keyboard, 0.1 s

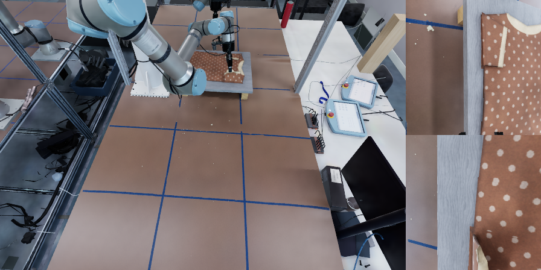R 167 837 1082, 13 92 -37, 3 37 93, 12. L 80 775 1449, -4 86 -50, -8 -50 -86, 36. Camera 1002, 0 82 57, 100 0 0

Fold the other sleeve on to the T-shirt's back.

R> x8
